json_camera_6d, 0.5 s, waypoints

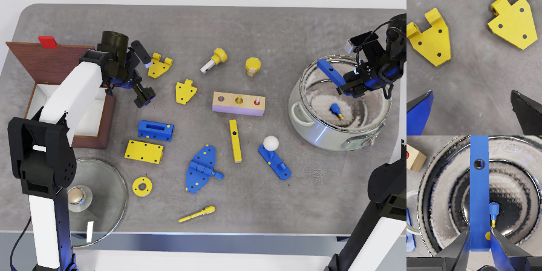R 353 -112 811, -16 17 97, 91 -35 21, 19. L -171 -144 952, 29 4 96, 56 80 -20, 78. Camera 882, 1 -41 -91
{"right": {"position": [0.353, -0.112, 0.811], "rotation": [-0.379, -0.920, 0.101, 0.911, -0.352, 0.213], "gripper": 0.019}, "left": {"position": [-0.171, -0.144, 0.952], "rotation": [0.776, -0.595, -0.208, 0.562, 0.803, -0.199], "gripper": 0.078}}

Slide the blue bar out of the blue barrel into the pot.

{"right": {"position": [0.375, -0.080, 0.866], "rotation": [-0.314, -0.939, 0.141, 0.942, -0.289, 0.172], "gripper": 0.000}, "left": {"position": [-0.167, -0.178, 0.973], "rotation": [0.557, -0.777, -0.294, 0.775, 0.614, -0.152], "gripper": 0.079}}
